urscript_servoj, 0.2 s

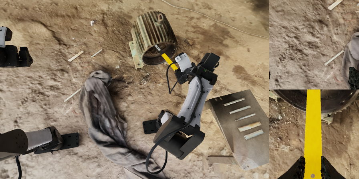R joints -42 56 48 -49 -26 -59, 235 -377 189, 67 -1 -74, 31 -91 29, 22. L joints 12 77 99 -85 6 11, 272 307 320, 46 0 -89, -1 -100 -1, 94. Camera -103 -22 778, 40 -16 -90, -18 -98 10
servoj([-0.7366, 0.9724, 0.8416, -0.8470, -0.4597, -1.0355]) # right
rq_move(195) # right
servoj([0.2092, 1.3443, 1.7336, -1.4839, 0.0986, 0.1894]) # left
rq_move(0) # left

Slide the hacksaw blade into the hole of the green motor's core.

servoj([-0.6644, 1.0031, 0.7625, -0.5830, -0.4006, -0.8653]) # right
rq_move(255) # right
